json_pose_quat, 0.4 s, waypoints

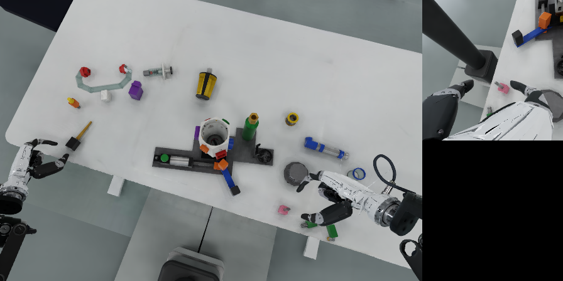R 346 -175 129, -48 54 -69, 87 35 -34, 51, tips 0 93 197, -1 172 206, -11 117 143, -31 122 144, -48 129 144. L 265 427 34, 74 -32 -59, 38 92 -1, 39, tips 26 97 198, 28 165 208, 31 119 145, 50 121 142, 66 128 140. Camera 241 -21 760, 25 12 -96, 36 -93 -2
{"right": {"position": [0.346, -0.175, 0.129], "rotation": [0.389, -0.566, -0.723, -0.072], "gripper": 0.051, "thumb": [0.000, 0.093, 0.197], "index": [-0.001, 0.172, 0.206], "middle": [-0.011, 0.117, 0.143], "ring": [-0.031, 0.122, 0.144], "little": [-0.048, 0.129, 0.144]}, "left": {"position": [0.265, 0.427, 0.034], "rotation": [0.443, 0.170, 0.875, -0.094], "gripper": 0.039, "thumb": [0.026, 0.097, 0.198], "index": [0.028, 0.165, 0.208], "middle": [0.031, 0.119, 0.145], "ring": [0.050, 0.121, 0.142], "little": [0.066, 0.128, 0.140]}}

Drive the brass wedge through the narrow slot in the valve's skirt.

{"right": {"gripper": 0.055, "thumb": [0.000, 0.094, 0.197]}, "left": {"position": [0.286, 0.417, 0.015], "rotation": [0.443, 0.169, 0.875, -0.095], "gripper": 0.037, "ring": [0.049, 0.121, 0.142]}}
